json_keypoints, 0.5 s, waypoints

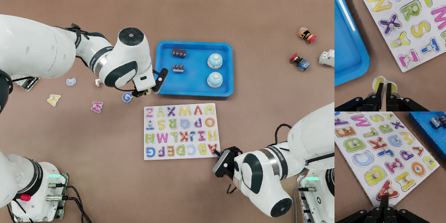R 106 -141 22, 58 34 -74, 77 -52 37, 0. L 341 147 83, -2 1 -100, -91 42 2, 9. Camera -110 23 1043, 35 3 -93, 1 -100 -3
{"right": {"points": [35.5, -182.2, 110.2, 97.9, -136.0, 18.1, 113.5, -146.7, 25.6]}, "left": {"points": [342.6, 146.1, 203.0, 327.5, 152.7, 83.2, 353.8, 140.6, 82.8]}}

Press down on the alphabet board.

{"right": {"points": [33.3, -185.8, 97.3, 95.4, -138.4, 5.6, 110.9, -149.0, 12.9]}, "left": {"points": [259.2, 106.8, 209.6, 248.6, 106.8, 89.6, 268.6, 107.7, 89.5]}}
